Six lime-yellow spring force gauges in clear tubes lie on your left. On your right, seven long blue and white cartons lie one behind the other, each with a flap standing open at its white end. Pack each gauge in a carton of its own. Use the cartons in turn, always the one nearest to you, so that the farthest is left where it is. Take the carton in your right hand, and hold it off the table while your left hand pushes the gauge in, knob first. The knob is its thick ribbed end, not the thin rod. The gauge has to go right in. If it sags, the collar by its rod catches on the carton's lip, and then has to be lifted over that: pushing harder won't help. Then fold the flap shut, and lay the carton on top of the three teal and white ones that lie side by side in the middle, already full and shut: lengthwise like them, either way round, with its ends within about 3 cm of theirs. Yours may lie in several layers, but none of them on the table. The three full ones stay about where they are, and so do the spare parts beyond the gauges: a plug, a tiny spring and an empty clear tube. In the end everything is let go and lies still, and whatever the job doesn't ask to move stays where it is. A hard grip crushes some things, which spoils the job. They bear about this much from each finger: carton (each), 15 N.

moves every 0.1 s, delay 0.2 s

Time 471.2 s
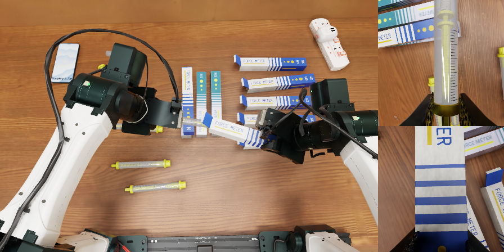C570 R549664295454588516532500595032 L480656308528594520485525404021

L501503498499497504490
L502503498499497503490
L502503498499498503490
L500503499499498503490
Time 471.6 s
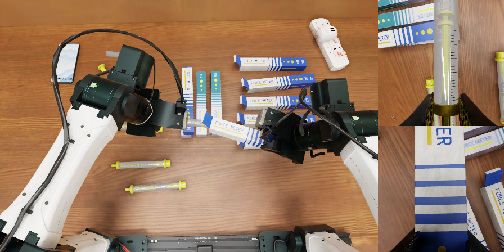C570 R549664295454588516532500595032 L483657307528594520487524404021

L498503500500498503490
L496503501500498503490
L495503501500498504490
L495503501500499504490
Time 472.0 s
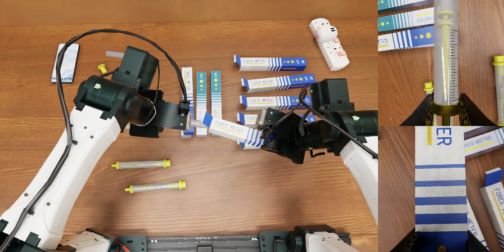C570 R549664295454588516532500595032 L484657307528594519487523404021

L495503501500499504490
L496503501500499503490
L496503501
L496503501
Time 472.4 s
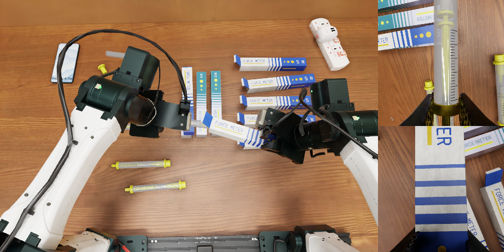C570 R549664295454588516532500595032 L484657307527594520487524404021

L497502501
L497502501
L498502501
L498502500
L498502501
L498502501
L499502500
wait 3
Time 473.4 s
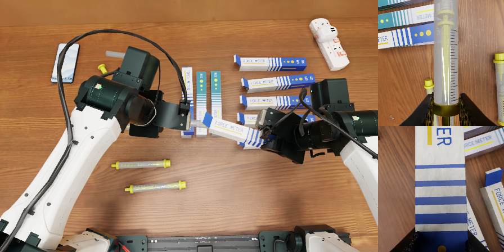C570 R549664295454588516532500595032 L483657307526595520487524404021

hold
L505505505500505497508
L511507510500510494500
L520510509499514490500
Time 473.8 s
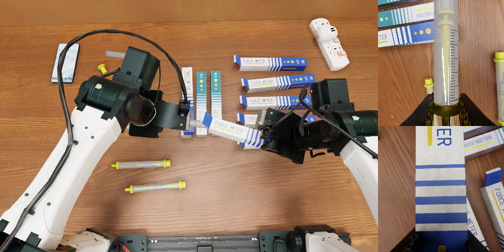C570 R549664295454588516532500595032 L483657307525595520487523404021

L527509506498516486500
L535506503498516483500
L540505500498516482500
L544504497497515483500
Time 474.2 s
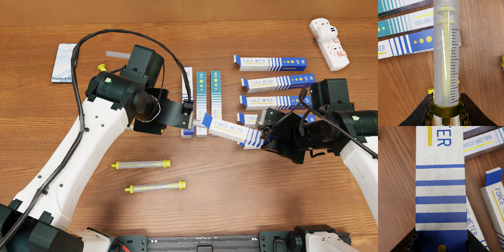C570 R549664295454588516532500595032 L487663311530594515478522405022

L546503494497513484500
L542499492498511486500
L535496491498508488500
L525494492498506490500
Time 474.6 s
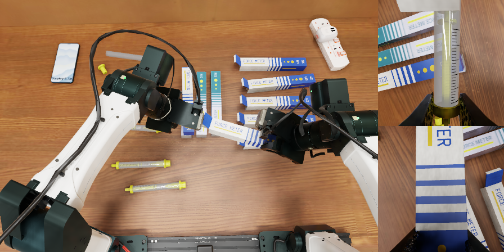C570 R549664295454587516532500595032 L496666311539591510471523407021

L519495494498504491500
L514494495498504491523
L513494495497504490523
L508495496495505486512
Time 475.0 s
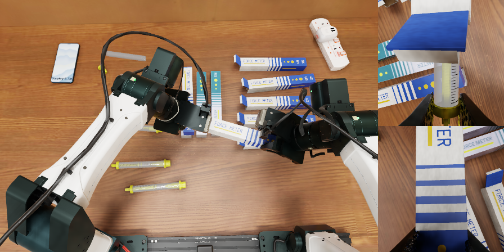C570 R549663295454587516532500595032 L499666310541591509470523408031

L504496497493505481500
L498498499492506478500
L496498499491506476500
L499497498492507475500
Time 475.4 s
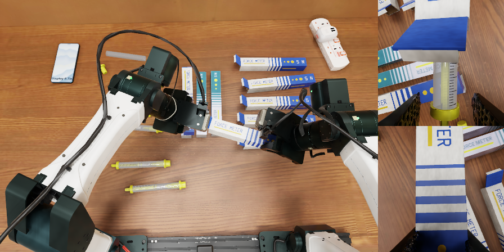C570 R549663295454587516532500595032 L498667310550586504472521406043

L501495496492507474500
L502494495492507473500
L502493496493507473500
L501493496493506472495
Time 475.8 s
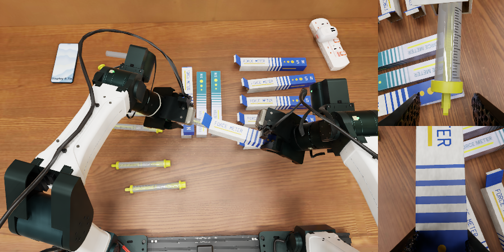C570 R549663295454587516532500595032 L496668312566575496474518405043

L500491497494505472495
L499489499495504471500
L499488501496504472500
L502486504500503477500
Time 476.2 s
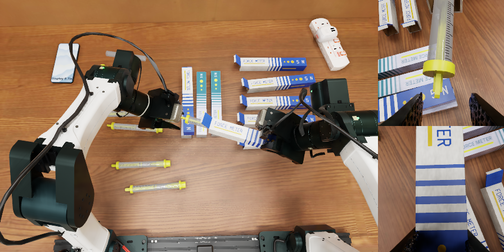C570 R549664295454587516532500595032 L493670310579560486474511404039

L504483509505502479500
L504479511506501480500
L506481510506501483500
L508484510508501487500
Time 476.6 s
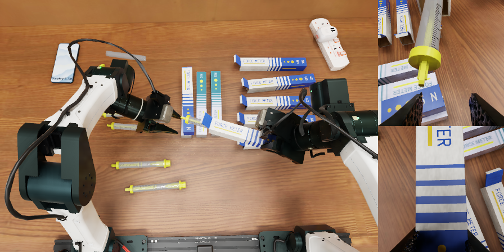C570 R549664295454587516532500595032 L493671308586547479473508404039

L510484508509502489500
L510484508508502491500
L509485508507501491500
L508486508506500492500
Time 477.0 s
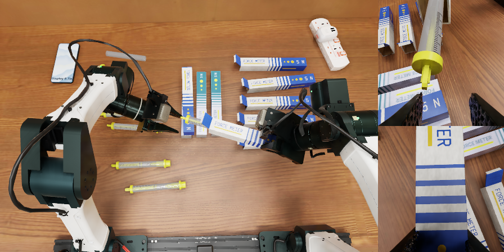C570 R549664295454587516532500595032 L493670309588543479472512405039

L507487507505500492500
L506487506504500492500
L506487506504500492500
L506487506504500493500
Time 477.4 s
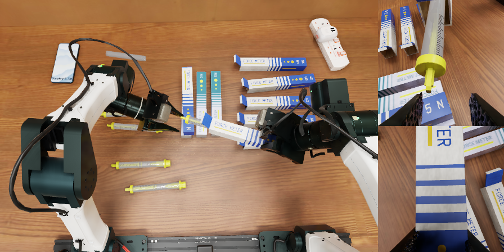C570 R549664295454587516532500595032 L494670309588543479471514405039

L505488505503500494500
L504491503502500495500
L503495501501500497500
L501498500
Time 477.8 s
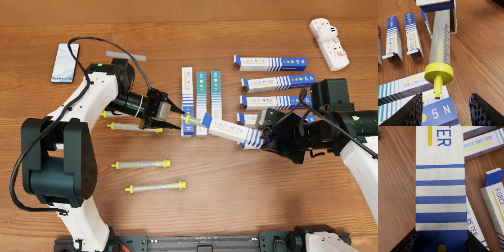C570 R549664295454587516532500595032 L495667311590538481472518406039

hold
hold
hold
L500500502501499500483
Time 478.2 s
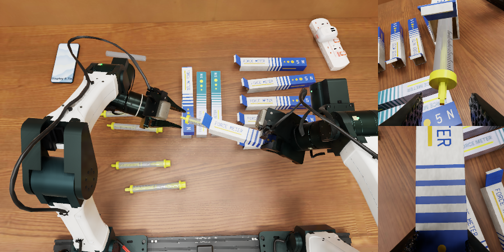C570 R549664295454587516532500595032 L495667311591537481472519406039

L500499504502499499483
L501499503502499499484
L501498501501499499492
L501499500500500499489
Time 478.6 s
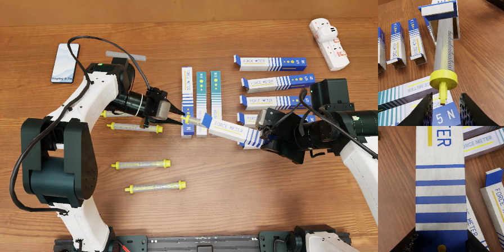C570 R549664295454587516532500595032 L496667311591537482473520406017

L501499499499500500492
hold
hold
L504499499501501499500
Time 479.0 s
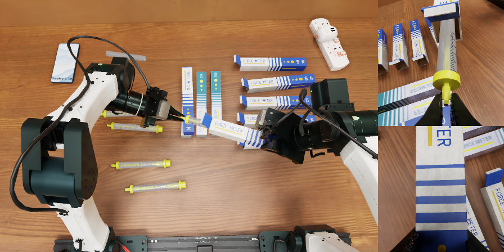C570 R549664295454587516532500595032 L496666311591537482473521406007

L507498498
L509498498501502498500
L506497498
L506497498500501498500
L507497498501501498500
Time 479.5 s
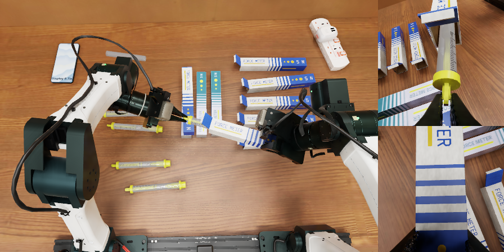C570 R549664295454588516532500595032 L498666311591536480471522407007

L508497497501502497500
L507497497
L507497498499500498500
L507497498498500499500
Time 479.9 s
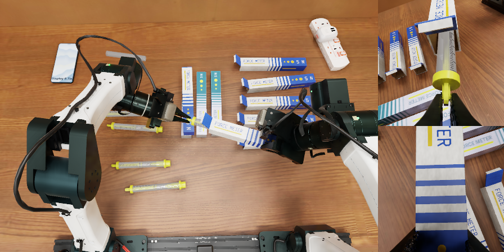C570 R549664295454588516532500595032 L500666310591535478469523408007

L508497496495500499500
L507497497495500499500
L507497498496499499500
L508497498495499499500
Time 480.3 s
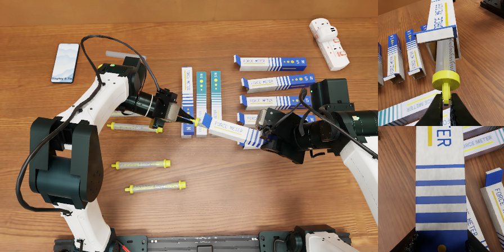C570 R549664295454588516532500595032 L502665309591534477468522408007

L508497497494499499500
L507497497494499499500
L507496497494499499500
L508496497494499499500
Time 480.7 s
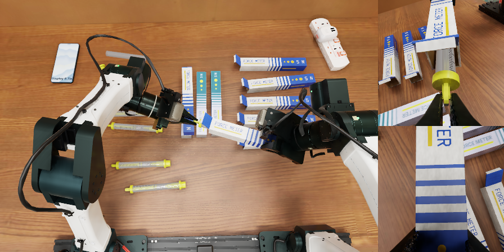C570 R549664295454588516532500595032 L505665308591533475468518407007

L509496497494499498500
L508495497494499498500
L508496497493499499500
L508496497493499499500
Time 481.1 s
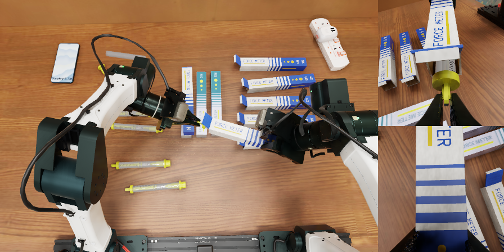C570 R549664295454588516532500595032 L507665307591533473467513406007

L509496498494499499500
L508496500496499498500
L507495501497499497500
L506495502498499497500
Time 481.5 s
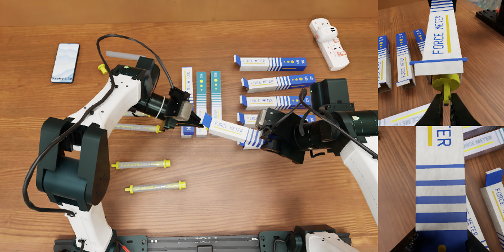C570 R549664295454588516532500595032 L510665306590532472467510406007

L506494503499499496500
L508495501497499497500
L508495498494499498500
L509495497492499499500
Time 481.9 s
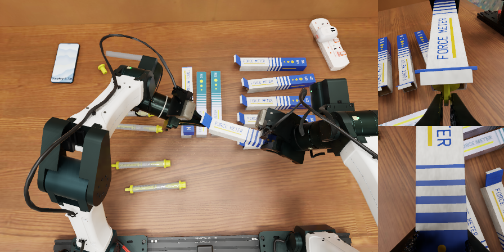C570 R549664295454588516532500595032 L511665307591532472467511406007

L508496496492499499500
L508496496492499500500
L508496496492499500500
L508496496492499500500
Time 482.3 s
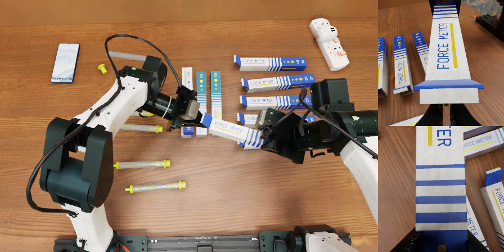C570 R549664295454588516532500595032 L513664306590531470467505406007

L508497497492499500500
L508497497493499500500
L506497498495499499507
L503497499496499499507
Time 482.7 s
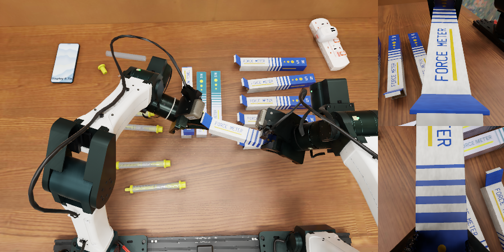C570 R549664295454588516532500595032 L516664304590531468467498406007

L501497500497499499505
L501497499497499499500
L501498499
L501498499
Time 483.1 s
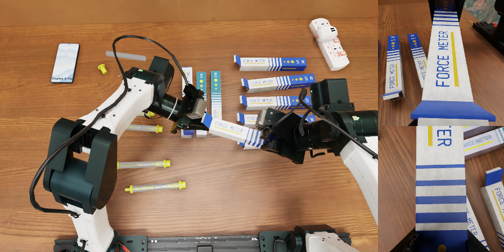C570 R549664295454588516533500595032 L516664304590530468468497405013

L501498499
hold
hold
hold
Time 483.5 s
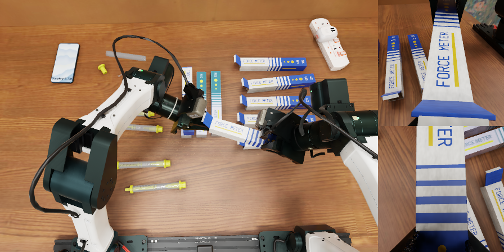C570 R549664295455588516533500595032 L516663305590529468469495405013

hold
hold
L498500500506502499500
L496501502511503498500
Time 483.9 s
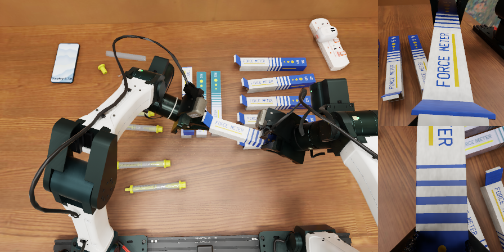C570 R549664295455588516533500595032 L517663305590529469469495405013

L482503506517502497500
L468504511521501497500
L470504510518501499500
L467507512518500501500
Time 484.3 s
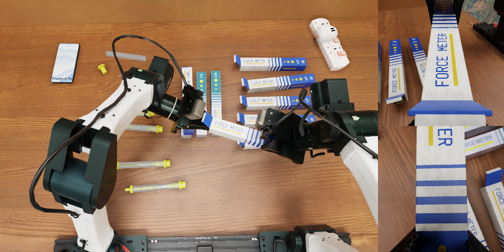C570 R549663295454587516532500595032 L514663305591528469467504406013

R502501501 L466510511518500503500
R502501501 L468503511516499509493
R502501501 L473496509513498514493
R502501501 L479487506511498517500
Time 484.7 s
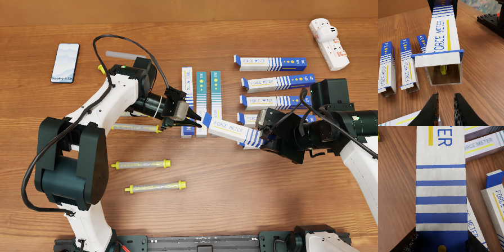C570 R549663295453587516532500595032 L505664308592530475469516406009

R502501501 L480478506511498518500
R502501501 L488462505506496520500
R502501501 L495451502501495522500
R502501501 L511451499500493521500
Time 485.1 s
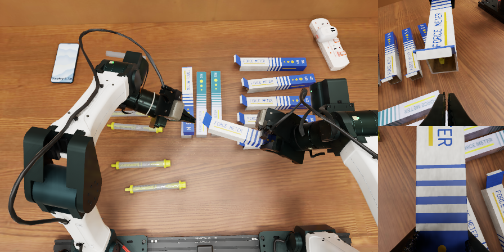C570 R549663295453587516532500595032 L502658308588542477468517407003

L525458495501493520500
L526481493500493516500
L518498497500494513500
L510508500500494510500
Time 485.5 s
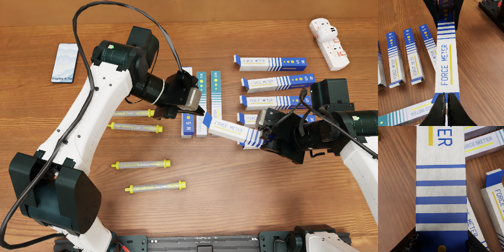C570 R549664295454587516532500595032 L513643305581555479467512406003

L504510501501495509500
L502511500500497507500
L501509500501498506500
L500509501502499505500
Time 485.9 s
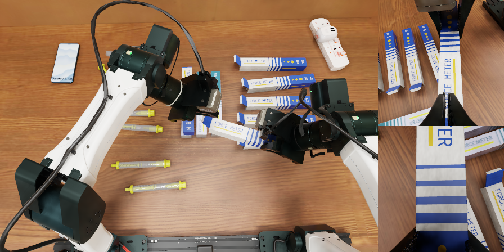C570 R549664295454588515532500595032 L517645305580557480469509405003

L499511501502500505500
L499512502502500504500
L500513502502500504500
L499512502501500504500
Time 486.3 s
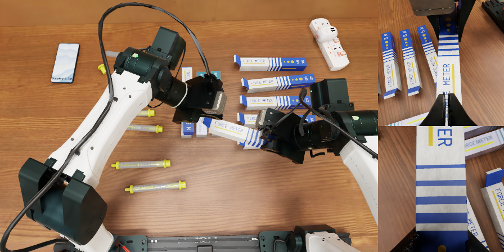C570 R549664295454588515532500595032 L519646304580557479469509406003

L498511502501500505500
L496510503501499505500
L496510504501499505500
L495510504501499505500
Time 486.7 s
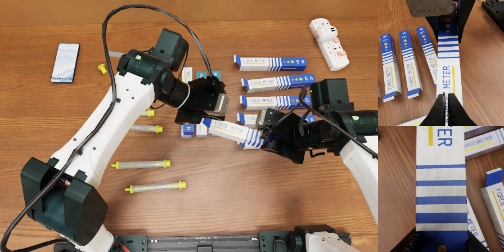C570 R549664295454588515532500595032 L520646304579557479468510406003

L495510504501499505500
L496509504501499504500
L496508503501499503500
L497505502
L498503501
hold
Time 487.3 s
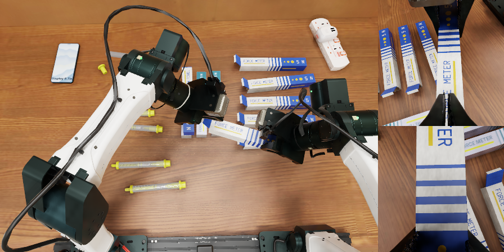C570 R549664295454588515532500595032 L519649304578560479468509406003

hold
hold
hold
hold
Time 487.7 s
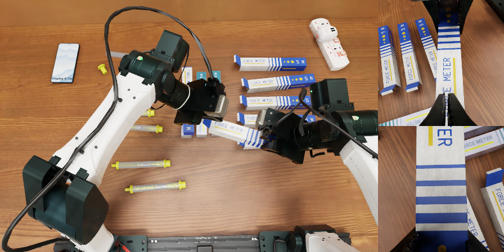C570 R549664295454588515532500595032 L519649304577560480468509406003

L494503504503501499500
L487507509505501499500
L483509509505501499500
L482510510504500499500
L484509508504500500500
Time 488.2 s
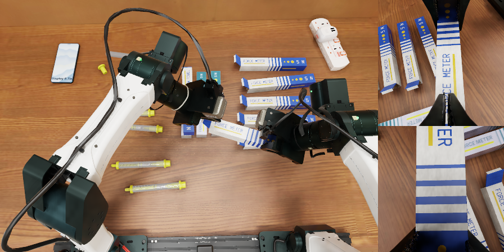C570 R549664295454588515532500595032 L516651305577560481468511406003

L485509507503500500500
L486509507503500499500
L486511507503500499500
L489512507503499499500
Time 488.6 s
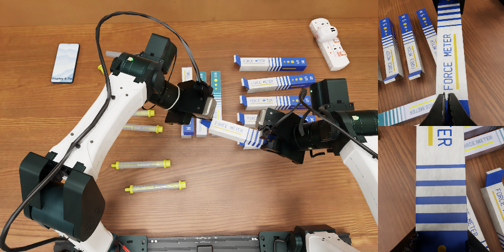C570 R549664295454588515532500595032 L512655307577561482467514407003

L491513506
L493514504502499499500
L495514503
L501514499499499500500
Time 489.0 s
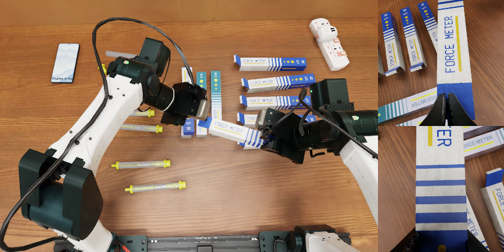C570 R549664295454588515532500595032 L510659308578561484468518407003

L506513496
L509510494497499500500
L510507492495499500500
L511503492495499500500
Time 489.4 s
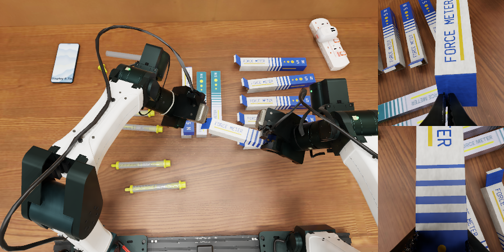C570 R549664295454588515532500595032 L511664308578561486468519407003

L512501493495499500500
L508500494497500500500
L506499495
L497498499501502499500
